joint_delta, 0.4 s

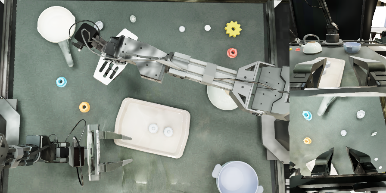R joints -18 42 -35 -5 70 15, 192 84 80, 13 18 -97, 85 -53 1, 39. L joints -16 28 57 -16 -89 2, -54 40 95, 1 -100 8, -100 -1 0, 51. Camera 7 17 856, 11 -3 -99, 0 -100 3

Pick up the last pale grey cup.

R456586353561527269506 L500500500500500500501
